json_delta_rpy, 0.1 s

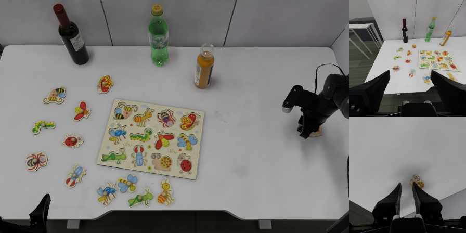R 366 -386 65, 2 -1 -100, 83 -55 2, 27. L 109 307 238, 84 -2 -54, -3 -100 -2, 99. Camera 9 -3 847, 44 0 -90, 1 -100 1

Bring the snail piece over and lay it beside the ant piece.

{"right": {"position": {"x": 3.4, "y": -7.4, "z": -1.6}, "rotation": {"roll": 0.0, "pitch": 0.1, "yaw": 0.5}}}
